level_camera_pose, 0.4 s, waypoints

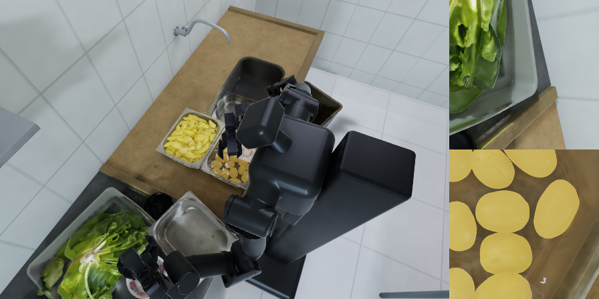R 29 1184 644, 1 99 -15, -100 0 -8, 70. L -350 1039 176, -55 57 62, 75 0 66, 103. Camera 1281, 0 86 50, 100 0 0
R507796411501599485400500492070 L412760294445557562575500566103

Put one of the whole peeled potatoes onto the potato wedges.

R507814407501599485400499492062
